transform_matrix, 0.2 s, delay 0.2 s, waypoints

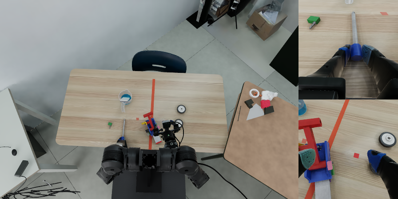R 236 -84 146, 82 18 -55, 22 -98 1, 85. L 152 190 16, 96 -4 -29, -4 -100 0, 17. Camera -41 -6 1324, 35 1 -94, 2 -100 -1
right matrix: 0.536 0.216 0.816 0.236 0.125 -0.976 0.175 -0.084 0.835 0.008 -0.551 0.146; gripper: 0.085
left matrix: 0.286 -0.042 0.957 0.152 -0.011 -0.999 -0.040 0.190 0.958 0.001 -0.286 0.016; gripper: 0.017

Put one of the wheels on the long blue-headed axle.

right matrix: 0.529 0.098 0.843 0.230 0.058 -0.995 0.079 -0.139 0.847 0.007 -0.532 0.110; gripper: 0.086
left matrix: 0.279 -0.041 0.959 0.152 -0.012 -0.999 -0.039 0.191 0.960 -0.001 -0.279 0.016; gripper: 0.000
